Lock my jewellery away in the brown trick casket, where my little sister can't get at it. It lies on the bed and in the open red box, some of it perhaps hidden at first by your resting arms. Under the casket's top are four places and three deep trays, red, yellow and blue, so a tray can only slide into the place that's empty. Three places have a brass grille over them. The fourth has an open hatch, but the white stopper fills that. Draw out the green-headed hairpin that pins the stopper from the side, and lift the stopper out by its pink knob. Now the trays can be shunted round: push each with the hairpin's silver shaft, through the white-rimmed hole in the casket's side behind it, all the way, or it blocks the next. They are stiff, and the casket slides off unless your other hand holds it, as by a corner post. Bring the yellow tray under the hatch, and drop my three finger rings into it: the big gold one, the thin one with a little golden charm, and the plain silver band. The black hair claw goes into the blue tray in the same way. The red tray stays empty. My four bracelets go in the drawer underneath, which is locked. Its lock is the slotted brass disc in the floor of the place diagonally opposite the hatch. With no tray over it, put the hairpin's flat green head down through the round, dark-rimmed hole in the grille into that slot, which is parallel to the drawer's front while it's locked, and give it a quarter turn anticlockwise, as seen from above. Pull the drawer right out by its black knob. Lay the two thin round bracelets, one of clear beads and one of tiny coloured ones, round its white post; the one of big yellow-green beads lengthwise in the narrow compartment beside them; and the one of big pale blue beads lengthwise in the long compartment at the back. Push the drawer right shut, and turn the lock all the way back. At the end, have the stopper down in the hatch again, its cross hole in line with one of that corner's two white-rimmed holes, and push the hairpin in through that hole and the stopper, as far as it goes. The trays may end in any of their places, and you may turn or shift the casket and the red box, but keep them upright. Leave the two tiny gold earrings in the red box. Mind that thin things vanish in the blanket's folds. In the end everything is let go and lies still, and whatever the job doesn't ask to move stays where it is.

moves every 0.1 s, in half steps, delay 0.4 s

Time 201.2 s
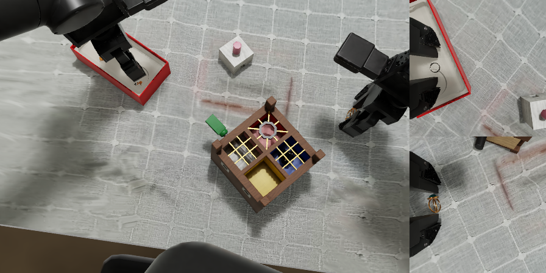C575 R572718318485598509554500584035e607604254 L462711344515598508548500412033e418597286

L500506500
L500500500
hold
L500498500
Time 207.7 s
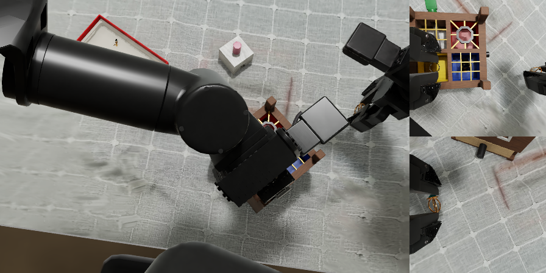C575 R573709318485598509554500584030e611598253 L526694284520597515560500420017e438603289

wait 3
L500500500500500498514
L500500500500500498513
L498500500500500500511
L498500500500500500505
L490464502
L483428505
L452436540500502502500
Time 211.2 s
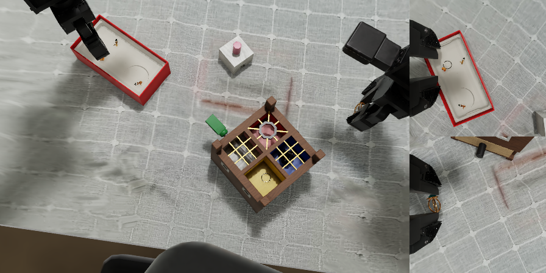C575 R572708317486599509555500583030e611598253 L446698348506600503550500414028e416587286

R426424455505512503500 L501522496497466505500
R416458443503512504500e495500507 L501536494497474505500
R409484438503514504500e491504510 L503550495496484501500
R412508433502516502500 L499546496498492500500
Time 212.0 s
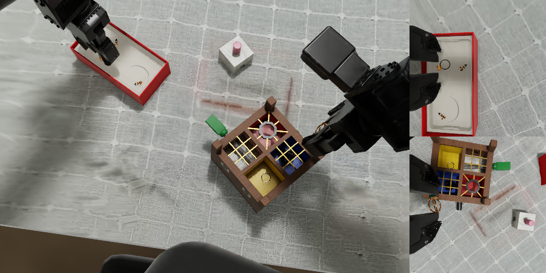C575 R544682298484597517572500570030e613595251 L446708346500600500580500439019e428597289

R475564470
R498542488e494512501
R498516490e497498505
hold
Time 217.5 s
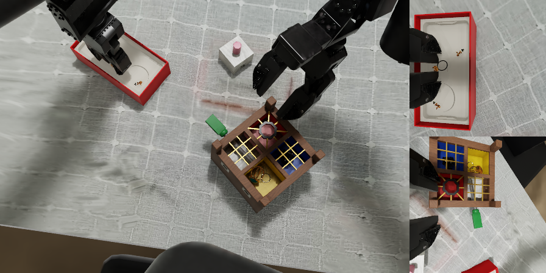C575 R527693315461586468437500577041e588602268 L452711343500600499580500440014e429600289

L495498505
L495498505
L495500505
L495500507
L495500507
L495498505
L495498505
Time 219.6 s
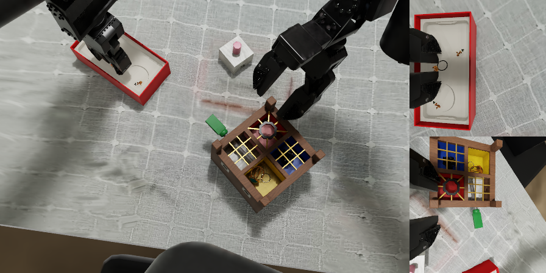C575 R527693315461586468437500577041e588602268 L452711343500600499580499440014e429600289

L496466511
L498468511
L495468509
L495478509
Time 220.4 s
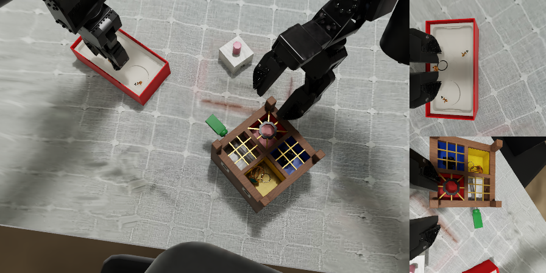C575 R527693315461586468437500577041e588602268 L452704343500600499580499440014e426596289

L495496509
L495496509
L495496509
L495496509
L495496509
L495498507
L497498505
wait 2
L508474489
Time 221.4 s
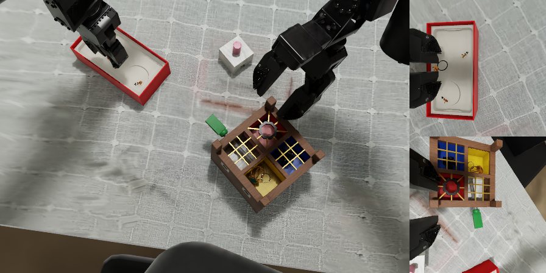C575 R527693315461586468437500577041e588602268 L451703343500600499580500440014e426595289

L518448475
L542446448503498495500
L555458430505494493500
L566476408503494491500e434500470
L567486404505492493500e440500469
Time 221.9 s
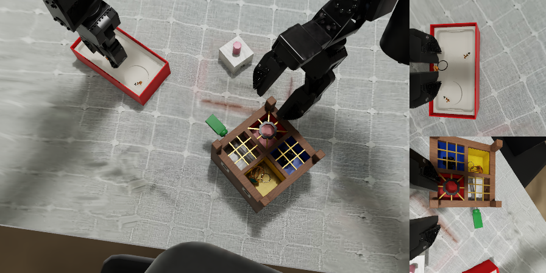C575 R527693315461586468437500577041e588602268 L452700342498600500580501440014e423594288

L564490398507492495500
L564490398507492495500
L566492396505494493500
L566492398505494493500
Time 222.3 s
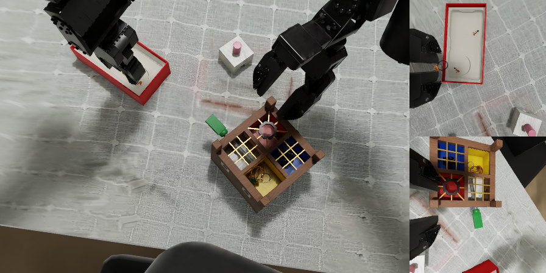C575 R527693315461586468437500577041e588602268 L463692328502600505583501444013e412593283

L564490398505492495500
L568488398505492495500
L568490398507494493500
L568490396507494493500e522522509
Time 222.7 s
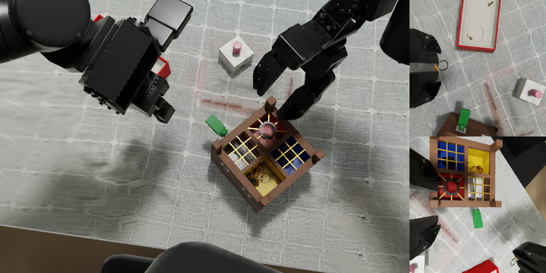C575 R527693315461586468437500577041e588602268 L476689309505599511586502449013e404596278

L568490396505494495500e537522518
L566488398505494495500
L578494422505496495500
L590500441503496495500
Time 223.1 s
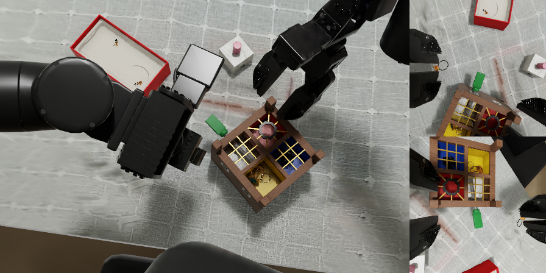C575 R527693315461586468437500577041e588602268 L490686291507598518590501456013e405601277

L591506487e602496542
L586512520e598468543
L571516549
L566522546
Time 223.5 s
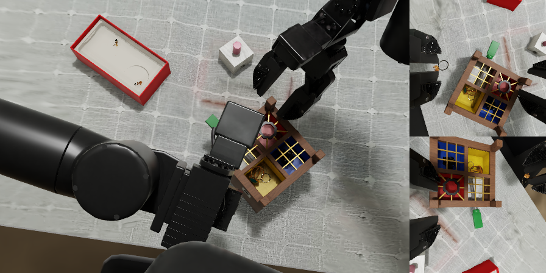C575 R527693315461586468437500577041e588602268 L504684274509597523592501460013e416607281

L538536524e547486513
L514542510e530488507
L494530501
L496512501
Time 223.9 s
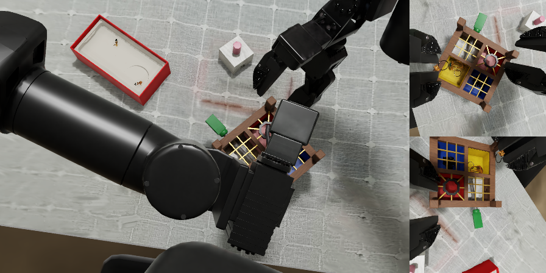C575 R527693315461586468437500577041e588602268 L521687278510597524592500461013e433606287

hold
hold
hold
hold
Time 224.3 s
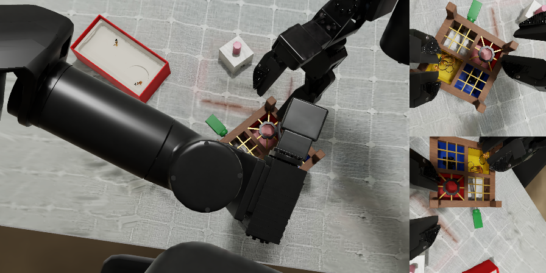C575 R527693315461586468437500577041e588602268 L524693280510597523592500461013e439605289

R500500500500500500460 L500500502502500500516
R500500500500500500460 L500500500502500500516
R500500500500500500468 L500500498500500500513
R500500498500500500488 L499500496498500500506e507484505
R500500498500500500487 L497464494e504464512
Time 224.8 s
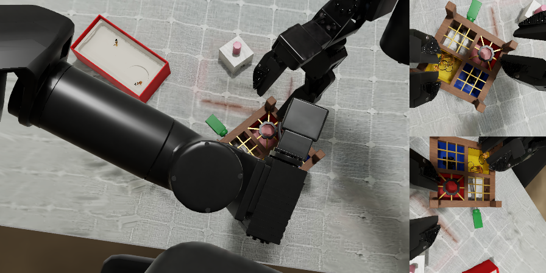C575 R527693315461586468437500577037e588602268 L524693280510597524592500461014e439605289

R500500500500500500487 L495426493
L493436507503522504500
L487466520503540508500
L477486532504550513500e504422512
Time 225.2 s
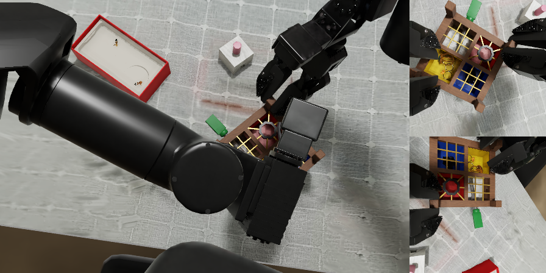C575 R527693315461586468437500577014e588602268 L524692280510597524592500461027e439603289

L475494534507552515500e511426508
L474496539507554515500
L475498534504554513500
L474498537506554513500
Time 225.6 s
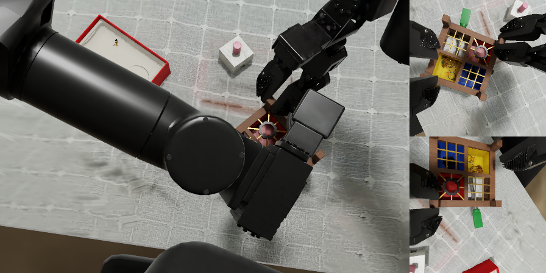C575 R527693315461586468437500577014e588602268 L522683281511597522582503444028e439592291

L475498534507556515500
L475498534507556515500
L477496534506554513500
L477496532506554513500e508492499
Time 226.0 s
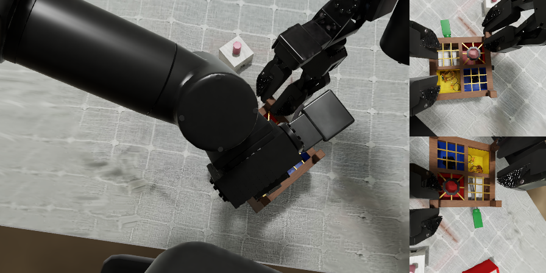C575 R527693315461586468437500577014e588602268 L518683287511597521553512416028e441580292

L477496532505554515500e504498499
L481498530504554513500
L481498530504554513500
L478496526504556513500
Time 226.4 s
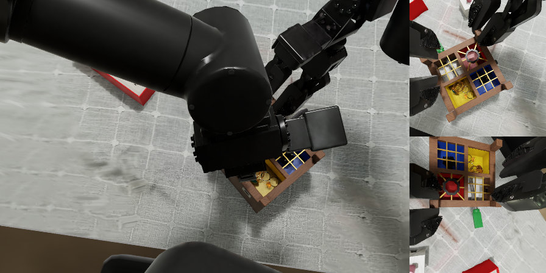C575 R527693315461586468437500577014e588602268 L513683293509598520514519403028e445574292

L477496530506556513500
L474498529506556513500
L471500531507554515500
L472534527504546513500
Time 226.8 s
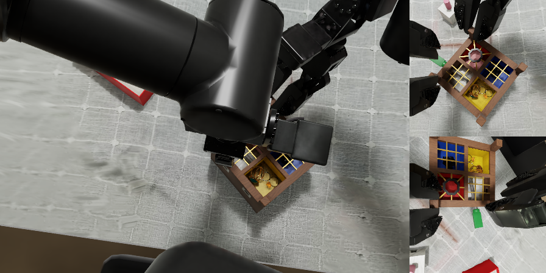C575 R527693315461586468437500577014e588602268 L509683299507598519473520406028e445572292

L477566522504536510500e505528505
L481552509501518506500e499534508
L491522495
hold
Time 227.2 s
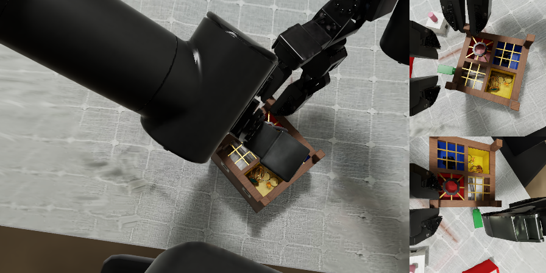C575 R527693315461586468437500577014e588602268 L505683304507598520437519424028e444564290

hold
hold
L501520504498500502512
L501542508496502503512
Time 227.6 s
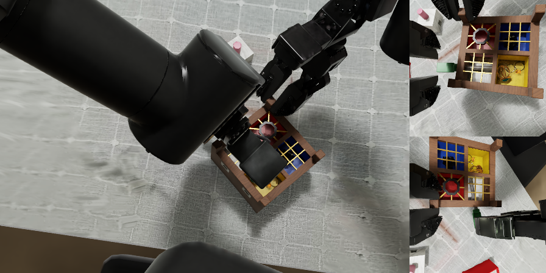C575 R527693315461586468437500577014e588602268 L503691306505598520428518433028e445567291

L501552506496502503510
L499550504e499552506
L500540502e493550505
L500534500
L500518500
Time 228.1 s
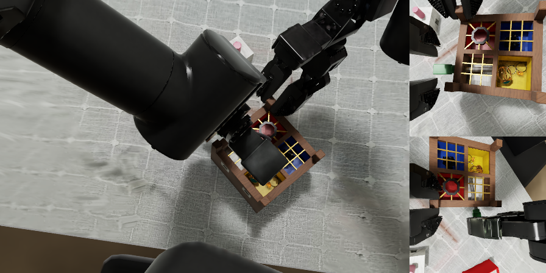C575 R527693315461586468437500577014e588602268 L503695308505598519427516433037e446570292

L500506500
hold
hold
L500502500500500500460
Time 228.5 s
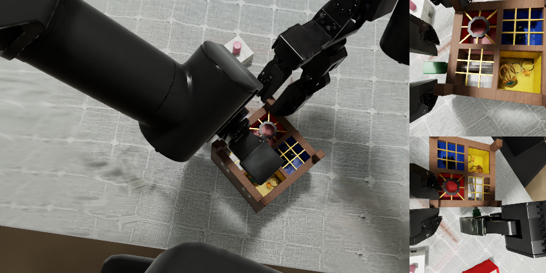C575 R527693315461586468437500577014e588602268 L503703309504598518427516433040e446577293

L500502500500500500460
L500502498500500500469
L500502498500500500481e486516500
L500502498500500500481e484520501
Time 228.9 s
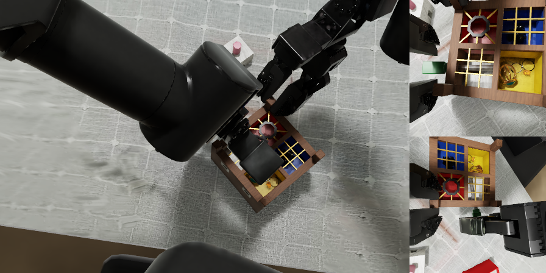C575 R527693315461586468437500577014e588602268 L503703309504598518427515433036e446578293

L500502498500500500481
hold
hold
hold
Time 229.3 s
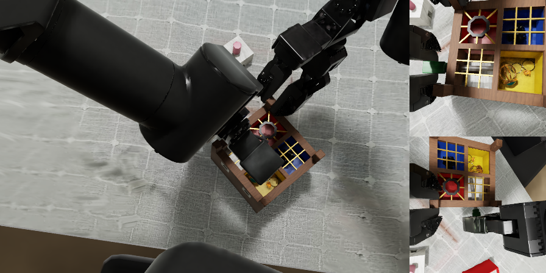C575 R527693315461586468437500577014e588602268 L503703309504598518427516433020e445579293

hold
L495500505498502498490
L488500512495504495490
L476502526491506493490
L466502540490506491490
L458502552490504491490e442500493
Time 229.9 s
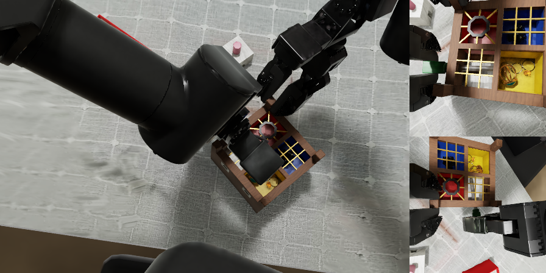C575 R527693315461586468437500577014e588602268 L503703309505598518427516433020e444580293

L454504554491504493490
L457506556493502495490
L460508551495502495490
L464504542
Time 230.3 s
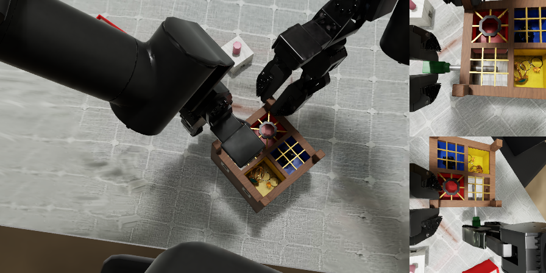C575 R527693315461586468437500577014e588602268 L500703313511599511424516437020e436579292

L467502536
L483502517
L493502507
hold
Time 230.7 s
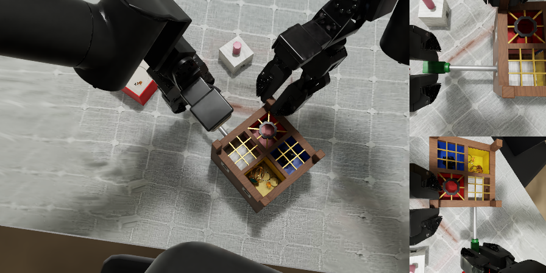C575 R527693315461586468437500577014e588602268 L492704324516599506423516438020e429580291

hold
hold
R502496500500504500490 L452486504
R504490501500508500490 L406474507
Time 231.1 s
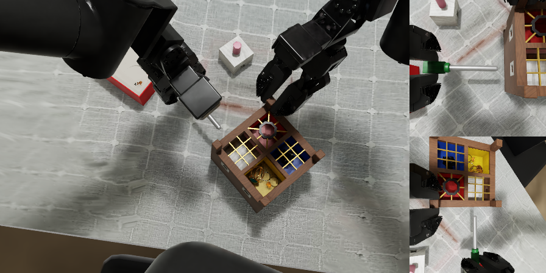C575 R527693315461586468437500577014e588602268 L489705327516599506424516438020e426580290

R512492502500518500490 L376468510498494502490
R517492503502528500490 L381468501496492501490
R521492503502534500490 L399472476490476500490
R522492498500536500490 L414476455484460501490
R520492497500538502490 L447484438480452499490
R519492495500538502490 L465490437480450499490
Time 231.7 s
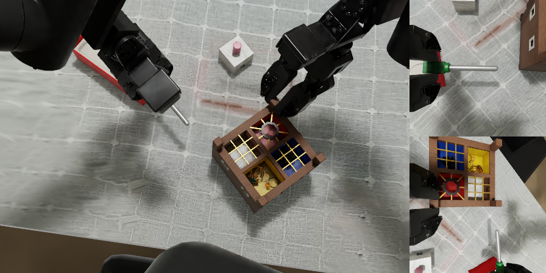C575 R529693315459587472445501583014e593600266 L472700328515599505424515436020e415576286

R517492491500538502490 L483494432478452500490e477490482
R517492491502538502490 L489494435478452500490e481492485
R516492489502536500490 L494496436480452499490
R516492487500536500490 L493498434480450499490
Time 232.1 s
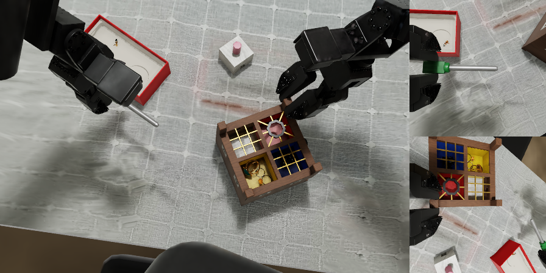C575 R535693315453587484470501595014e604597259 L456697319515599498446506416020e402573278

R514492488500538502490 L497496434478450500490
R512492488502538502490 L495496434478452500490
R507492483502538502490 L495498434479452497490
R505494481502538502490 L495500432480450499490
